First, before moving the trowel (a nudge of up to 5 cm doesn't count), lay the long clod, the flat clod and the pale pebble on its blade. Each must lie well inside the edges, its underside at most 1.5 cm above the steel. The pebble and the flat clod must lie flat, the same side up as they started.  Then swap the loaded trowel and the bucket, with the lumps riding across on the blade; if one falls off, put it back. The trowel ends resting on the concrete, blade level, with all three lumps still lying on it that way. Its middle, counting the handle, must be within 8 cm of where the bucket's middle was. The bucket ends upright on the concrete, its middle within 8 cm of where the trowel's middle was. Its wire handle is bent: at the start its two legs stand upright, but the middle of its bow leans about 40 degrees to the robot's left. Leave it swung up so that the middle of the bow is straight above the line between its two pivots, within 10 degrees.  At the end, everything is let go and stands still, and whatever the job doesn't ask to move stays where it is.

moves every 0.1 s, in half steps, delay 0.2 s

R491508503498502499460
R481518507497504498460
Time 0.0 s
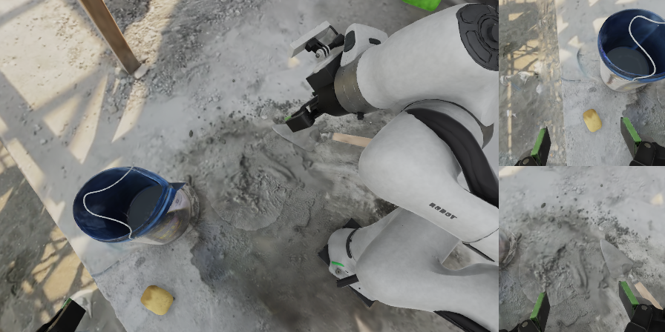C570 R526625330469589534572498570088e618578213 L415623228466587536573500569088e530580130

R463534517494508498460
R453544522494510498460
R447548523492510497469
R448546521492512497479
R450542522492512497488
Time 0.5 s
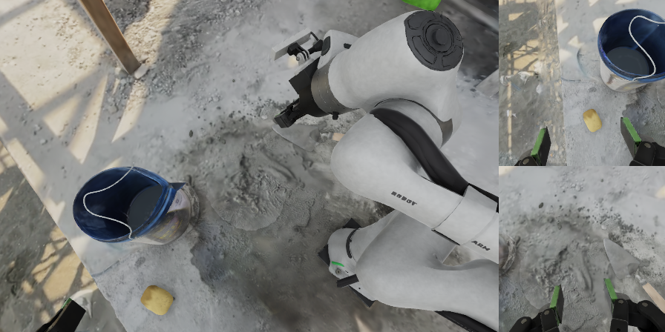C570 R518634333473591532576500564046e611570220 L415623228466587536573500569088e530580130

R450544522495510497500
R450546522493510496500
R450546522492512497500
R452544523492512497500
R452546523494512498500
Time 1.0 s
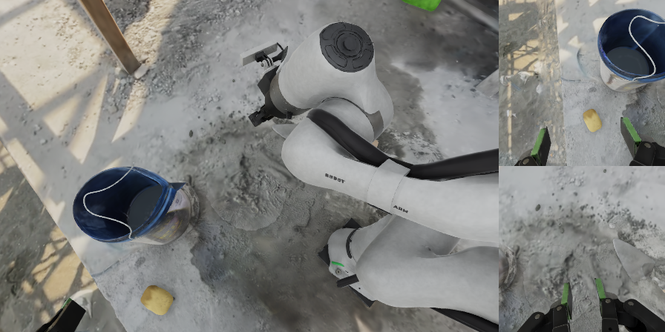C570 R505646338479594528583502556034e596558234 L415623228466587536573500569088e530580130

R452546523493512496500
R450546522493510496500
R449544524493510496500
R452546523494512498500
R453548525492512497500
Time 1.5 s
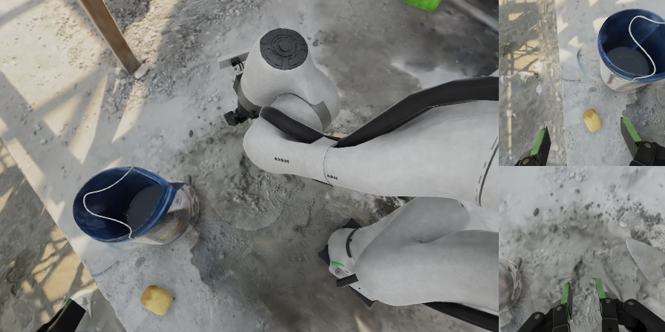C570 R492658343484596523588503548034e580553250 L415623228466587536573500569088e530580130

R452548523493512496500
R450546525493512496500
R449546524495510497500
R452546523494510498500
R452546523493512496500
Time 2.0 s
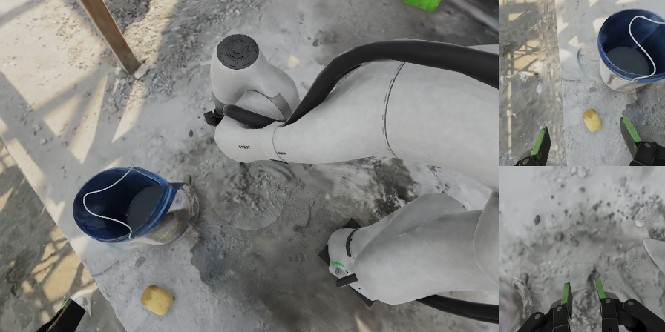C570 R480671349488598518592504538034e565554266 L415623228466587536573500569088e530580130

R452546523493512496500
R452546523493510496500
R451546521492510497500
R451546521493512496500
R450546522493512496500
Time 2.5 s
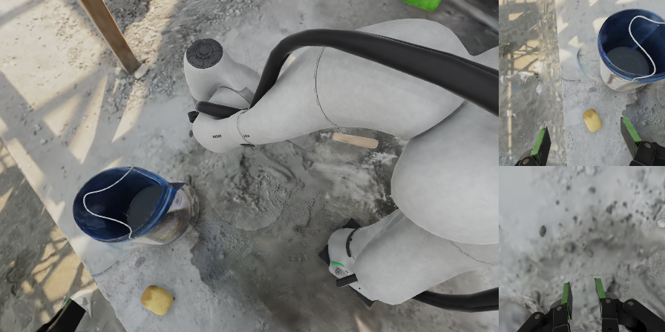C570 R468683354492599513596504528034e553560281 L415623228466587536573500569088e530580130

R452546523493510496500
R452546523492510497500
R452546523492512495500
R448548521492512495500
R453542522493510496500
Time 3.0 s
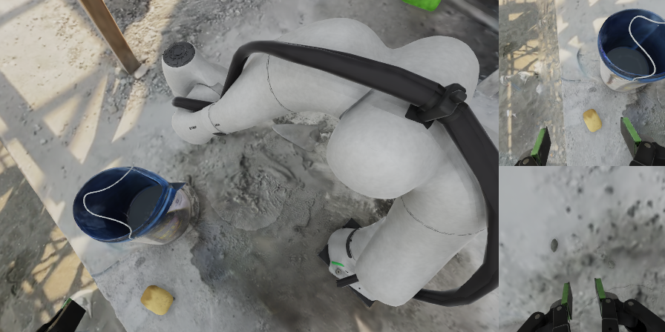C570 R455695359496600507598503518034e541570293 L415623228466587536573500569088e530580130

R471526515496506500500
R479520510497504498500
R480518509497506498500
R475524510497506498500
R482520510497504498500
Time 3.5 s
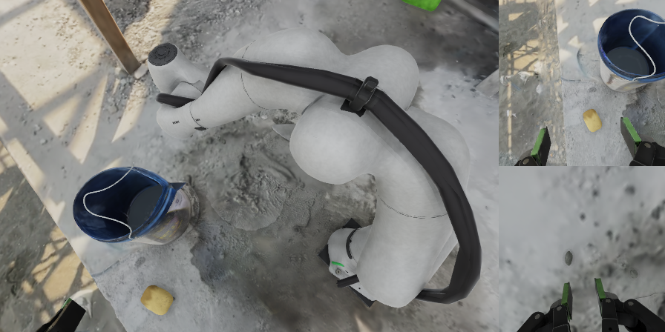C570 R447702363499600503599501511034e533580299 L415623228466587536573500569088e530580130

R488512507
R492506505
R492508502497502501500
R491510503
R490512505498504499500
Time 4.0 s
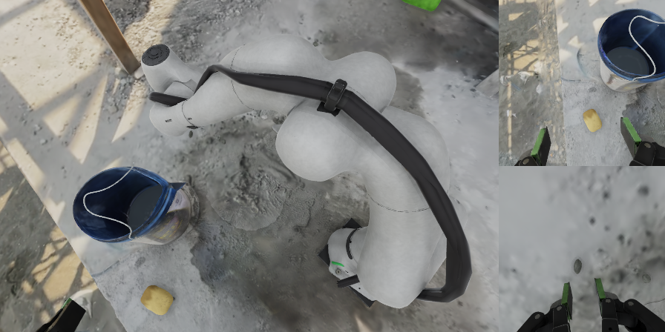C570 R444705364499600501600501509034e530585301 L415623228466587536573500569088e530580130

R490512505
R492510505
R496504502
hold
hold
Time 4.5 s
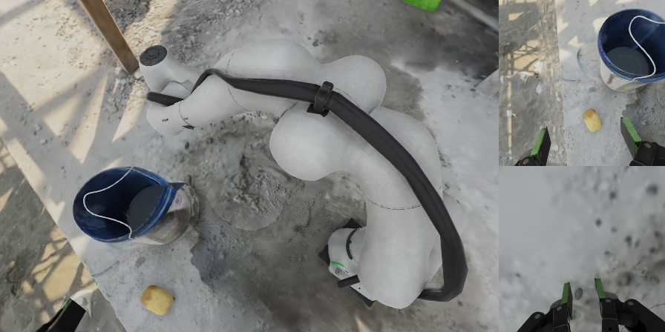C570 R442708365499600501600501508034e528587302 L415623228466587536573500569088e530580130

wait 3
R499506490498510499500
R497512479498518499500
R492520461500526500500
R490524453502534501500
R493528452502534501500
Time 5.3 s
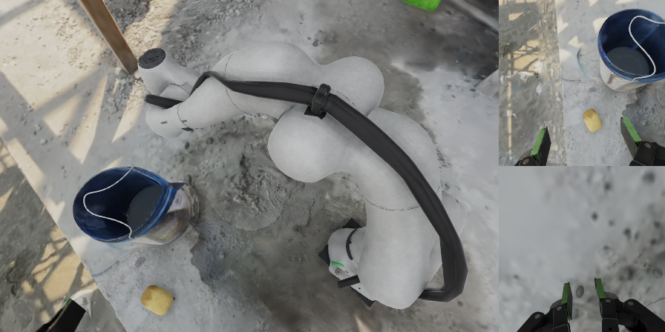C570 R441710361500600500600500495034e527587301 L415623228466587536573500569088e530580130

R494528461499532502500
R498518482499518502500
R499522494
R498526499
R498524496
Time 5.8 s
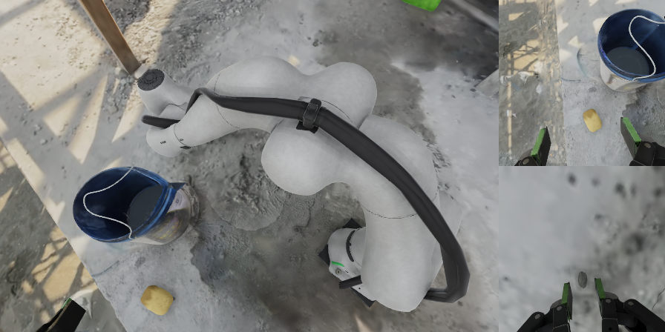C570 R440715353500600500597500475034e524587298 L415623228466587536573500569088e530580130

R497516498
R499510502
R499510502
R499508502
R497500501500500500466
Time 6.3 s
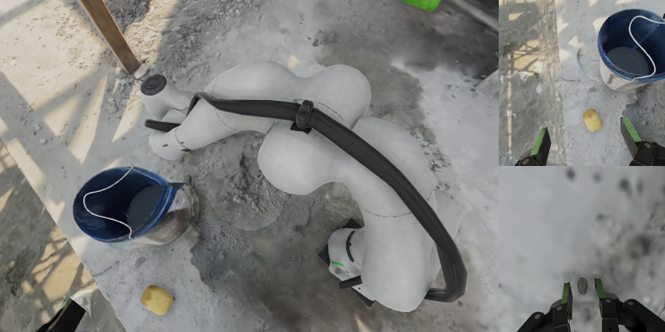C570 R440720352500600500597500475034e523589298 L415623228466587536573500569088e530580130

R500500500500500500466
R500500500500500500469
R500500500500500500479
R500500500500500500488
R500500500500500500488
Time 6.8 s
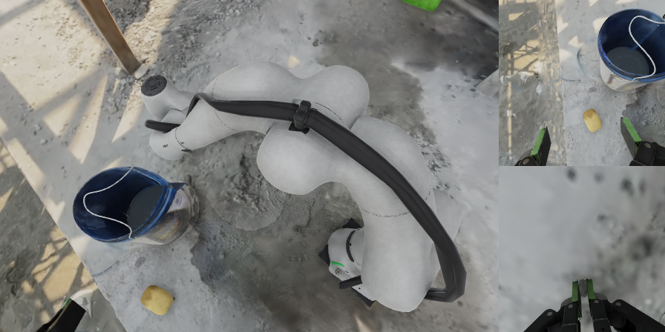C570 R440720353500600500597500475012e523589298 L415623228466587536573500569088e530580130

R500500500500500500488
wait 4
R500490500
R500480500
R501472498
R502474497
R502486497
R501496498
hold
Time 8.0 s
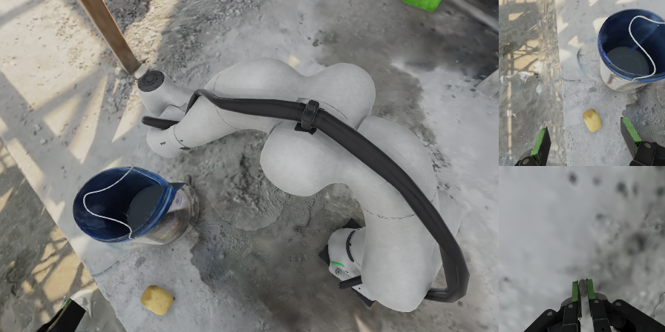C570 R439715353500600500597500475012e524587297 L415623228466587536573500569088e530580130

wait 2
R513498501500496500490
R528494501500492500490
R553490503500486500490
R564488503500482500490
R572492503501480503490
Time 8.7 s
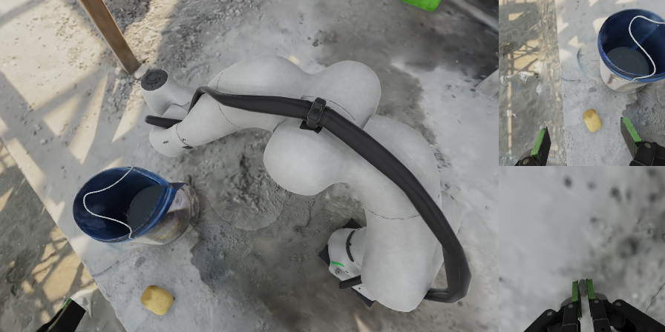C570 R445714353501600500598499480012e527584297 L415623228466587536573500569088e530580130

R570496502501480503490
R571500501500480500490
R570500502500480500490
R569498504502480501490
R572498503502480501490
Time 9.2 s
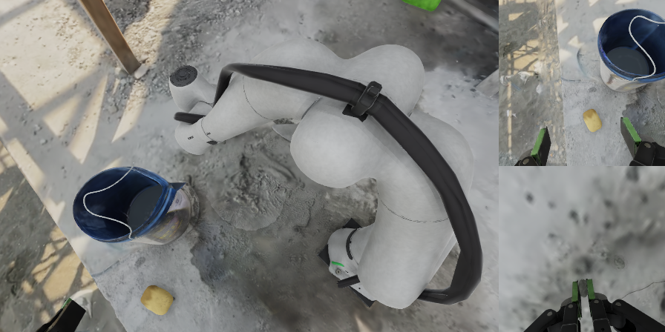C570 R465713354500600500600500500012e537575297 L415623228466587536573500569088e530580130

R570498502500480500490
R567498503499480502490
R569498504499480502490
R570498502502480501490
R567498500502480501490
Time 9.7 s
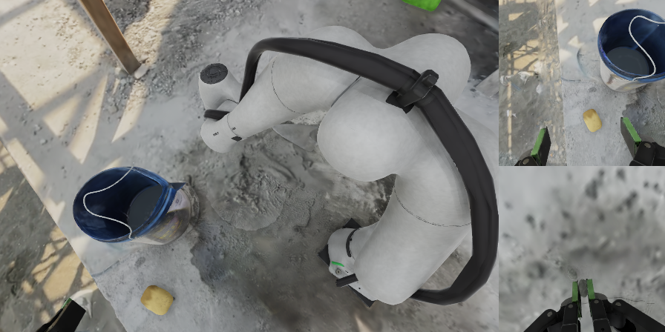C570 R482713356500600500599500517012e545570296 L415623228466587536573500569088e530580130

R568500501502480501490
R572500503500480500490
R569498504500480500490
R567498503500478500490
R568498501500478500490
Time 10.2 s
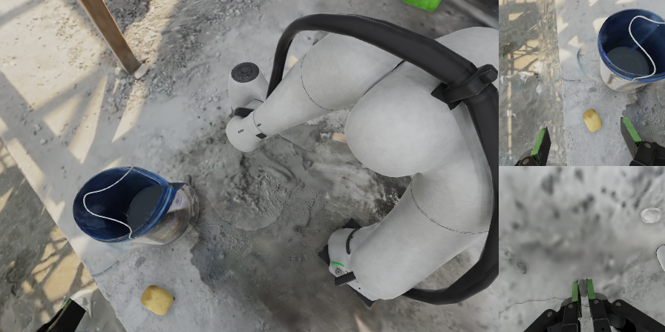C570 R500713357500600500594500535012e553566294 L415623228466587536573500569088e530580130

R570498502499480502490
R569498504501480503490
R567498503502480501490
R568500501502480501490
R568498501500480500490
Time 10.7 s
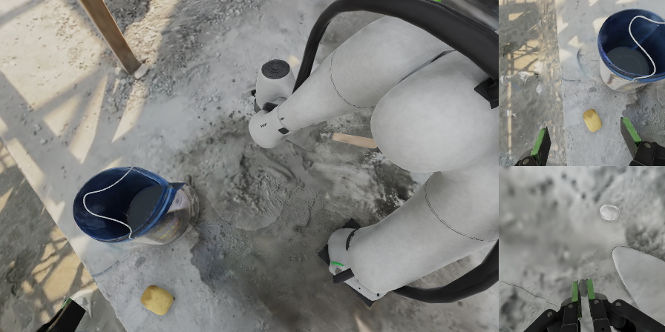C570 R518713358500600500586500552012e560563293 L415623228466587536573500569088e530580130

R571498505500480500490
R567498503500480500490
R567498503502480501490
R572498503502480501490
R566498505500482500490
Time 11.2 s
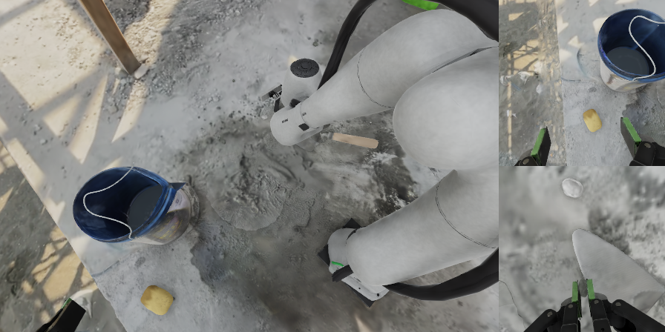C570 R536713359500600500574500567012e566561291 L415623228466587536573500569088e530580130

R539500502500488500490
R531502501500490500490
R531504501500488500490
R538504503500488500490
R529502502500490500490
